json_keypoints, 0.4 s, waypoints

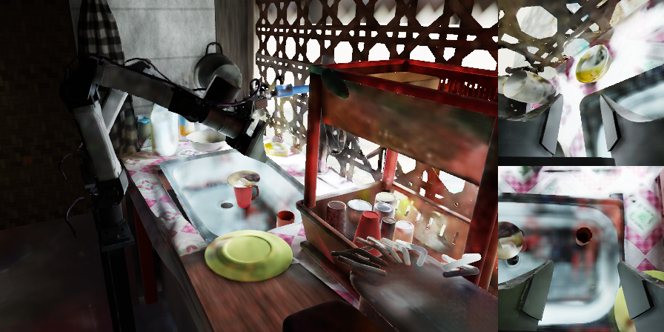R 395 -310 185, 86 -2 -51, -2 -100 0, 87. L 570 62 136, 97 0 -24, -16 -75 -65, 50. Camera -86 -1213 550, 42 83 -37, 89 -45 0
{"right": {"points": [291.5, -308.5, 245.9, 395.7, -257.0, 184.7, 393.5, -364.0, 184.3]}, "left": {"points": [453.3, 62.0, 165.1, 564.4, 36.2, 113.8, 575.3, 88.5, 159.1]}}

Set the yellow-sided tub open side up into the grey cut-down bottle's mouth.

{"right": {"points": [291.4, -308.4, 245.9, 395.7, -256.9, 184.9, 393.5, -363.9, 184.7]}, "left": {"points": [565.8, 50.7, 145.7, 674.6, 16.7, 94.6, 684.4, 80.1, 120.4]}}
